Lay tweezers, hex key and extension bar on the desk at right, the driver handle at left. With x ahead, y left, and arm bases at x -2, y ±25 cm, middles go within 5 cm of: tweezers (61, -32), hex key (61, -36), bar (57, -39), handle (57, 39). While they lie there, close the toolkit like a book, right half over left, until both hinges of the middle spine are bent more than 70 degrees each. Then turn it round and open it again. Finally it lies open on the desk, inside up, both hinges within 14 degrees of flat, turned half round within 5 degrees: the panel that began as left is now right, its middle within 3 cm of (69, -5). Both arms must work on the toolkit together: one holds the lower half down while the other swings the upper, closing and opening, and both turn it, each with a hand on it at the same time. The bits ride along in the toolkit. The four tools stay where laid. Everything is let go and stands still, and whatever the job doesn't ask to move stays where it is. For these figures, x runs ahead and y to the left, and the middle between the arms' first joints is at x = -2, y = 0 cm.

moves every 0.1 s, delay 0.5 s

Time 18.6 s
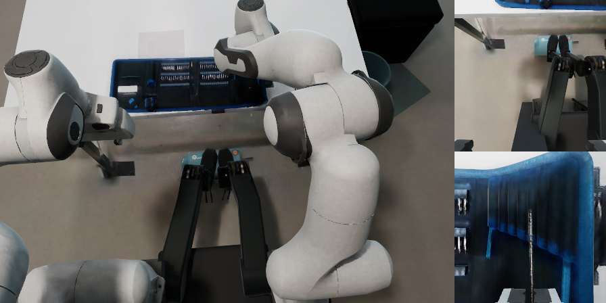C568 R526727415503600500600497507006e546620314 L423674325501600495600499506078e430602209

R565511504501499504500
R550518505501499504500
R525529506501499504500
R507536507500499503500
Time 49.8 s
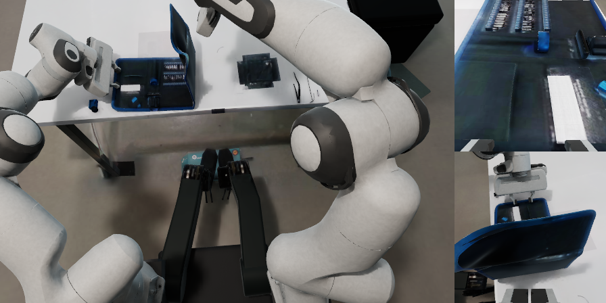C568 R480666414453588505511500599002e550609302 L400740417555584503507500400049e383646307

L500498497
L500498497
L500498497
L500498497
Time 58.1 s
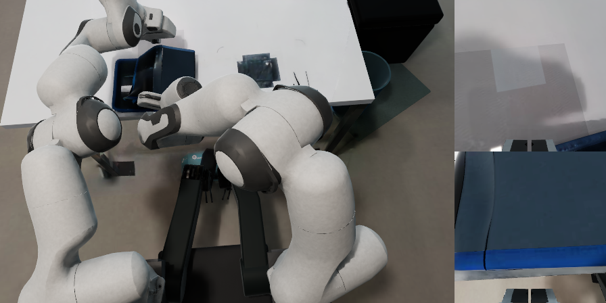C568 R445735382459586529590543500002e520620305 L434730450525595519597477488003e415658323

R503501498
R502501498
hold
hold
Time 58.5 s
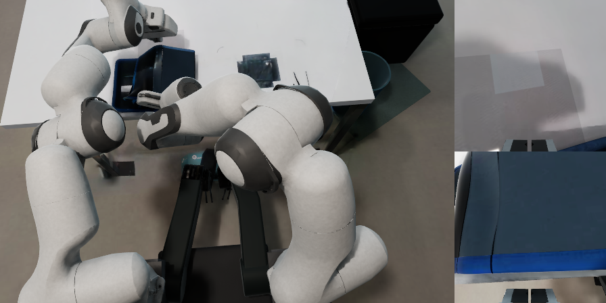C568 R445733382458585531590544499002e520620306 L434730452526594521596476489003e416659324

hold
hold
R500501505 L500501494499501500497
R499503509 L499503489497501500497
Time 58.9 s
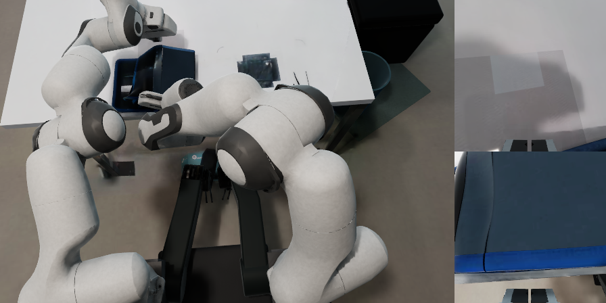C568 R446734382458585531590544499002e521620306 L434730452526594520596476488003e416660324

R499504513 L499505484496501500497
R497506517 L498507480496501500497
R496508520 L497506477495501500497
R494510522 L496504475495501501497
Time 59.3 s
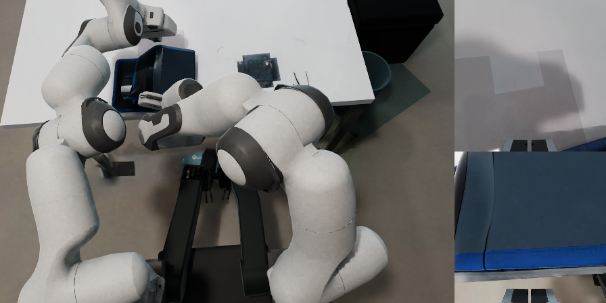C568 R446734382458585531590544500002e521620306 L434730452526594520596476488003e416660324

R494510519 L496500480497501501497
R495509515 L497497484
R499507510 L497495486499500500497
R504504510498499500498 L496496486
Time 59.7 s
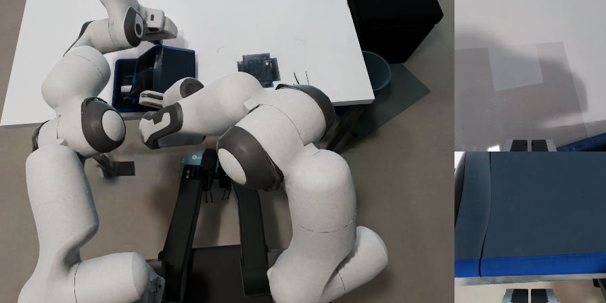C568 R446734384458585532590544500002e521621307 L435733449527595517596475488003e416659324

R508503509 L495496484498499499498
R513503509497499500498 L495496483
R520502509497498500498 L495496480498499498498
R525502509497498500498 L495496477497499498498
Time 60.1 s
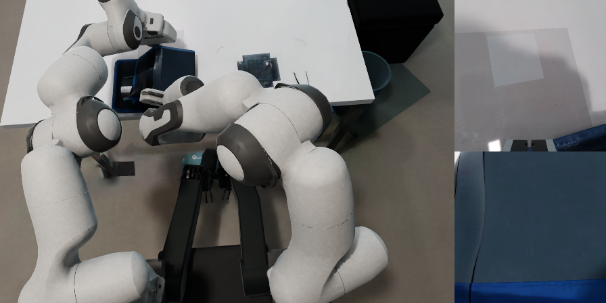C568 R446736386458585532590544500002e521622308 L434734447526595515596475488003e414657323

R531500509497498500498 L495496473497498497498
R536499509496497500498 L496496469497498496498
R541497511496497500498 L498496465496498495498
R545495512495496500498 L500496460496498495498
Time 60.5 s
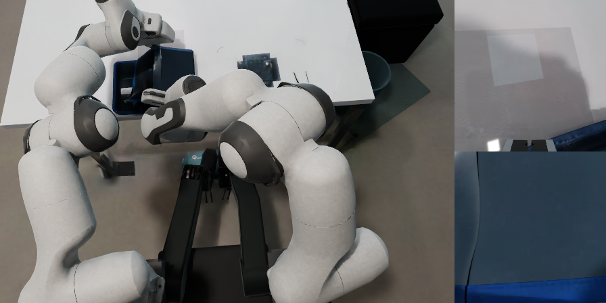C568 R449737386458586529590544500002e524622310 L432734446527595515596474490003e413655322

R547494515495496500498 L503496457496498495498
R547493517495495500498 L506496455496498495498
R544492520495495500498 L510496454496498495498
R541492521495494500498 L513496454497498495498
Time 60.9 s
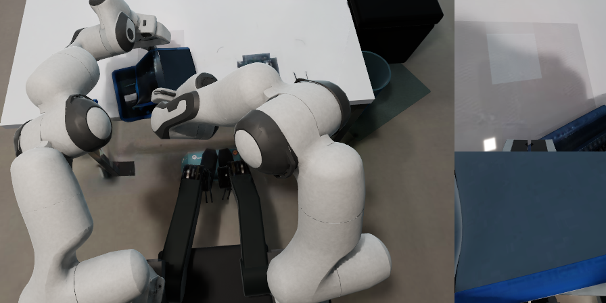C568 R459738387456586525589545501002e533621312 L428734442530594514595470493002e409651320

R537492525495494500499 L516496455497497495498
R534492529495494500499 L518496457497497495498
R531493536495494500499 L520496459498497495498
R529494541495494500499 L523496461498497496498
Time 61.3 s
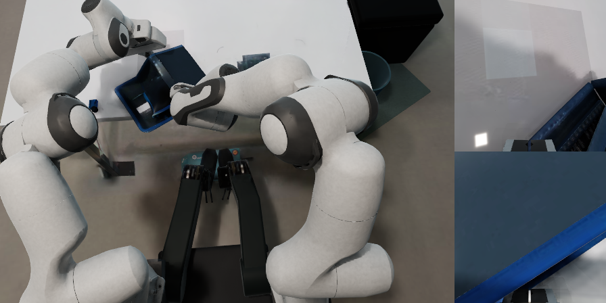C568 R472738391455587520589545501001e542621314 L428734436535593512594465497002e406646317

R527496546495494500499 L527496463498497496499
R524499551495494500499 L531496465498497496499
R520502555495494500499 L535496468498496495499
R517504558495494500499 L538496471497496495499
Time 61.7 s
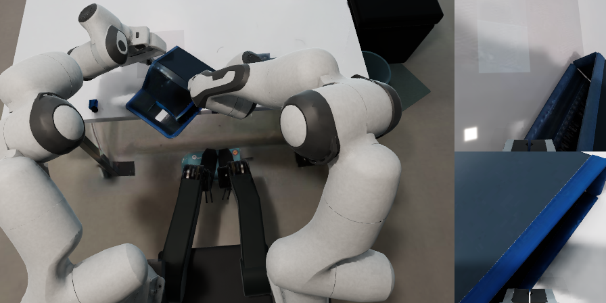C568 R485737397454588514589546503001e550620315 L430734428540591511592460501002e403639313

R515505561497493499500 L540496473499495497499
R513505563499492497500 L542497475501495499499
R511505563500491495500 L545496477503494501499
R509506562501491494500 L546496478503494501499
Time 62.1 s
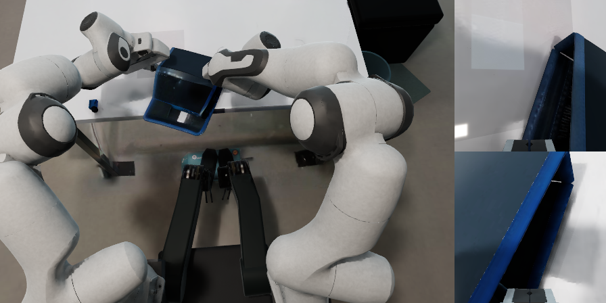C568 R497734410453588507588547505000e554624318 L436734421545589511589455504001e402635311

R505506559501490493500 L548495478503494502499
R502507557502491492500 L550495477503495502499
R498507552502491492500 L554494475504495502499
R494507547502491492500 L557494473504495502500
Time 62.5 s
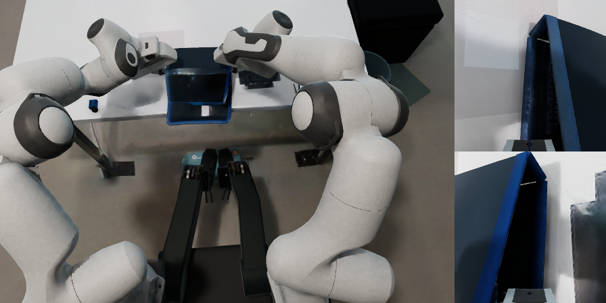C568 R505734426453588504588546510000e556633324 L445735418546587514588453507001e404633310

R490507539504492493500 L559494470504495502500
R487507532506493493500 L562493469505495502500
R483507523507493493500 L563492467505495502500
R481506514506492493500 L564491467505495502500
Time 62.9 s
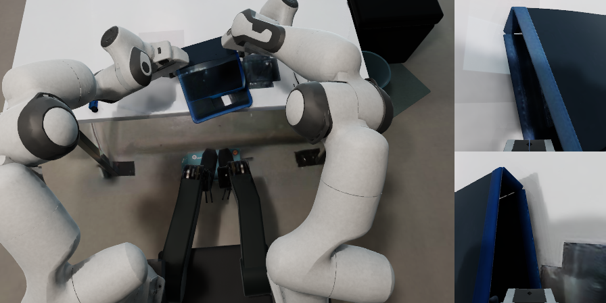C568 R510733440456590504589542517000e555643329 L453735416545587519588453509000e407631310

R477505507505492493500 L564490468506494502500
R475505501504491492500 L564489470507494502500
R473506497503491492500 L560488476507494501500
R472507494502491492500 L555487482507494501500
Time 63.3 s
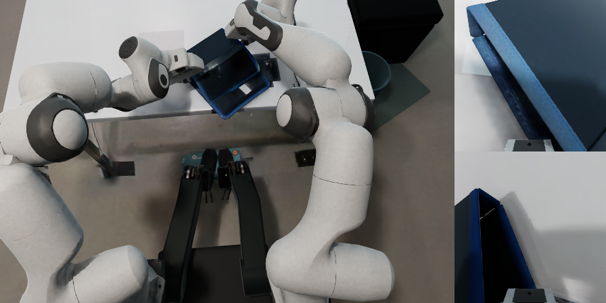C568 R512734453459591510589537526000e552654333 L468736408542587524588455511000e415627309

R473508493501492493500 L546486492507495500500
R476509494501493493500 L537485500507494500500
R481509495501494493500 L527485506507494500500
R485509496501495494500 L519485511507494500500
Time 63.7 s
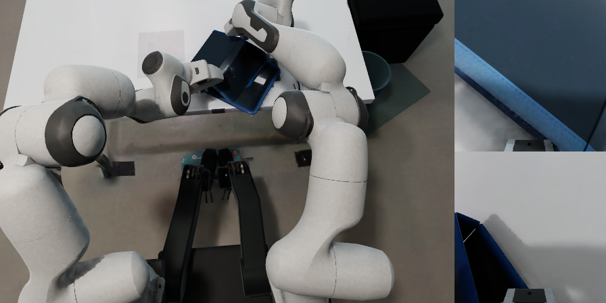C568 R511732456461591515588533533000e550657334 L482737400539588528589456513000e424624308

R489509498501496494500 L514485513506495500500
R492509499501496494500 L512486515506495499500
R495509498500497494500 L508486514505495499500
R496509498500498494500 L504487513505496498500
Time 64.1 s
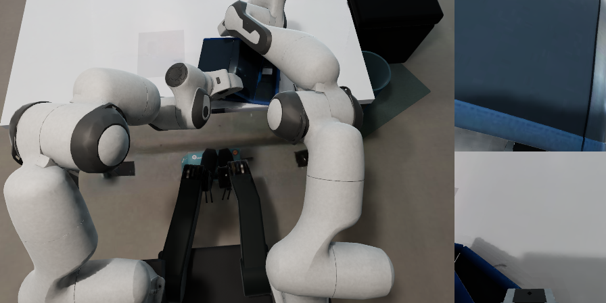C568 R504732457461590518587529540000e548657334 L496738395537587531589457513000e434623307

R497509497499498494500 L502488512504496498500
R498509497499498494500 L500488512504496498500
R498509496498498494500 L500489511504496498500
R498509496498498494500 L500489511504496498500
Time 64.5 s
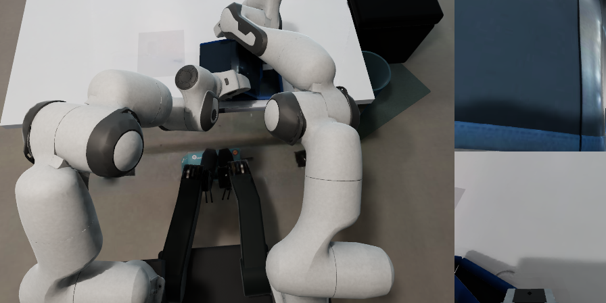C568 R502732457461590519586528542000e547658334 L499737396536587533590458513000e438623306

R498509496498498494500 L500489511504496498500
R498509496498498494500 L500489511504496498500
R498509502502498495500 L500489505504496498500
R497509508505499495500 L501489498504496498500
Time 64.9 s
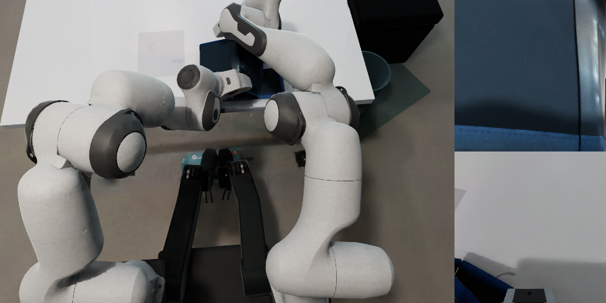C568 R502732457461590520586528543000e547658334 L500737396536587533590458513000e439623306

R502491507505499495500 L501489493507501504514
R508473503504499495500 L501490487509507510507
R521470493505490494514 L501491484511514518508
R534470483506482493512 L501490482513519523500
R547480471507473492525 L499490483515522526510
R555491462507469491511 L497490483515523527508
R557498457508466491522 L495492485515524527510
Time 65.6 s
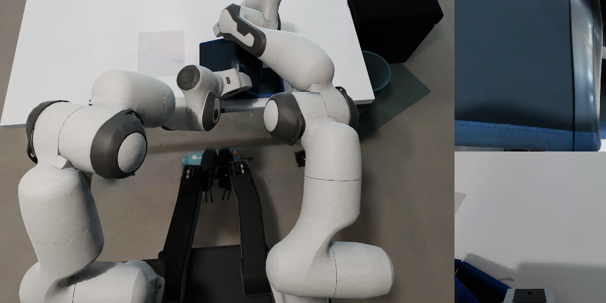C568 R502729459461589524585525545000e548655334 L500736397533587537592461510006e444623304

R556502454508466491513 L494494485514524527507
R553503454508465491523 L494496486514525527510
R551503454509465490513 L494499487513525527507
R545508450508466492520 L494502490514525527510
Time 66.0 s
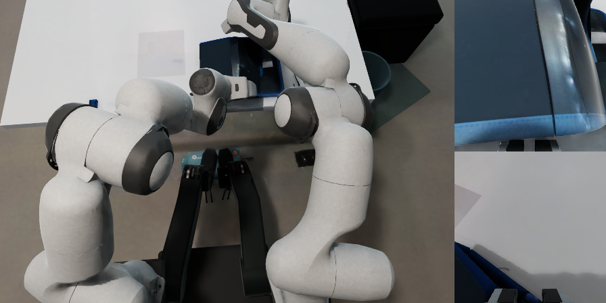C568 R514721455457588523571517568028e557647331 L501735396519588544598486486012e456621297

R540513445507467495510 L495507491514525527507
R531522436506468499516 L495509492514525527510
R524530430505469503508 L495511492514525528507
R517535434504474504511 L494511493513525528510
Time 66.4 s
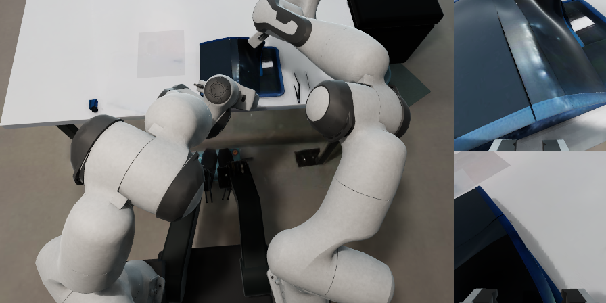C568 R530721445454587518544505590055e570639325 L500731394506585553592517463022e470621288

R513536442503478504506 L493511493513524528507
R507536461501487502505 L492511494513524528510
R503535477500493500500 L491511494513524529506
R499526490 L490512493509518521505
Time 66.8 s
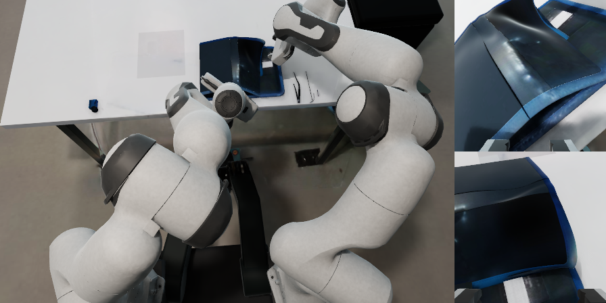C568 R538725433448585511516497599072e580635320 L500729394499578563575542449031e480625280

R498519496 L490513493505511513500
R500513498 L489513493502506507500
R501510499 L488511493500503503500
R502508500 L488509494
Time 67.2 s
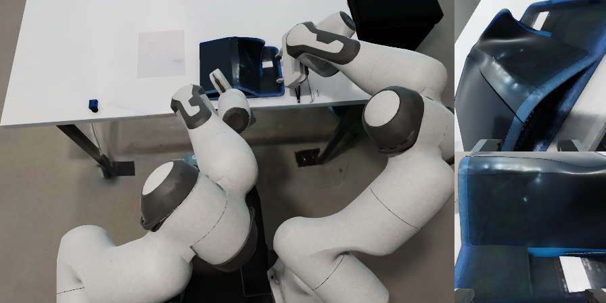C568 R541734419443582504498494600076e588634315 L501729394495567574547567443040e492634273

R502507500 L488509493
R502506500 L489509493
R502504501 L492508494
R501501502 L496506497
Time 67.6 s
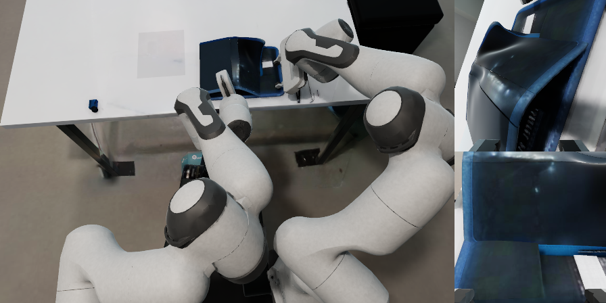C568 R540737418442582503497494600076e589636316 L501730394494562578535574443040e498641269

R501500502 L499503499
R500499502
R500499502 L502500501
R500499502 L502499502
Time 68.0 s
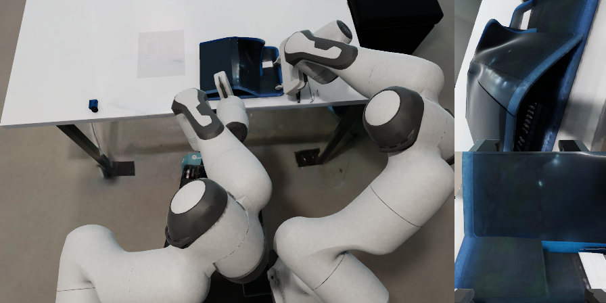C568 R541739417444583503496494600076e589636316 L499731392495563578533574442040e498641269

L502499502
L502499502
L502499502
L502499502
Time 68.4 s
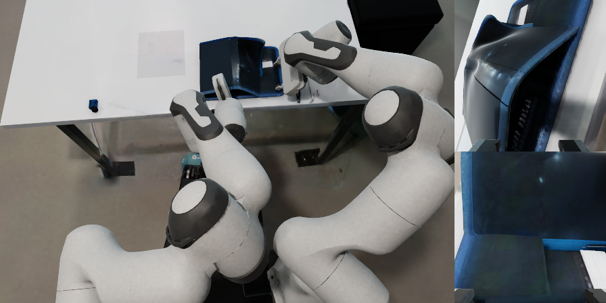C568 R541739418444583503497495600076e589636316 L498732392495563577534574442040e498642269

L502499502
L501500501
hold
hold
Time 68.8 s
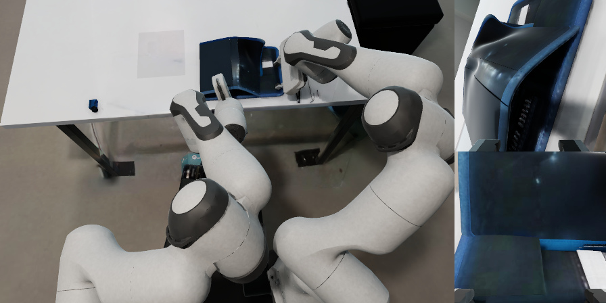C568 R541739418444583503497495600076e588636316 L498732392495563577534574442040e498642269

hold
R500502500 L499500507
R500505501 L499500513
R500507502 L499500518500499500500
R500509503 L499501520
R500511503 L500503519
R500512503 L501504518
R500516500 L501504517
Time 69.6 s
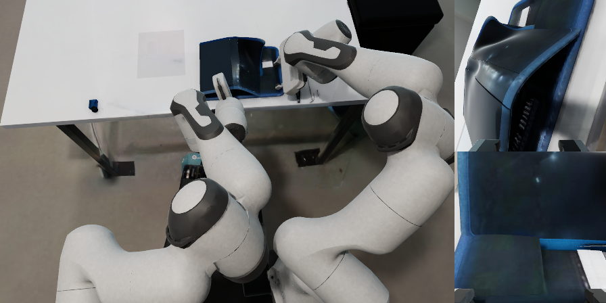C568 R541739418444583503497495600076e588637317 L499731393495563578534574442040e498642270

R501521498 L501504517
R501527496 L501503517
R501535494 L501503517
R501534494 L502502513
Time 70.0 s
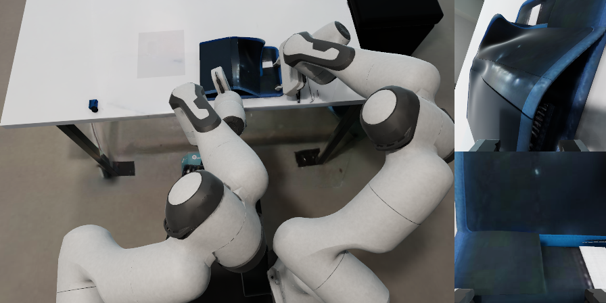C568 R541742419444583502497495600076e588638318 L498731399495562578535574443040e496642274

R501534494 L502502508
R501534494 L503502503499501501495
R501534494 L503501501499500502495
R501534494 L502501500499500502495
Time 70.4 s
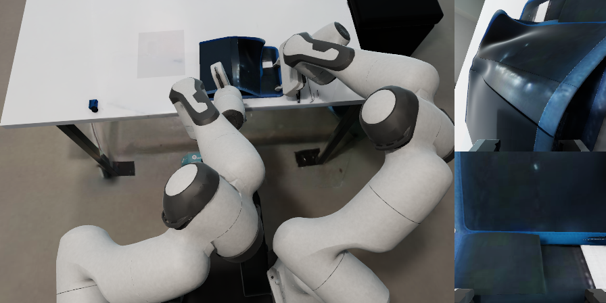C568 R541742419444583502497496600076e588639318 L497731404495562578536574443040e495643278

R501534494 L502501500499500502495
R501534494 L502500500499501501495
R501534494 L501500499499500500495
R501534494 L501499500499500500495
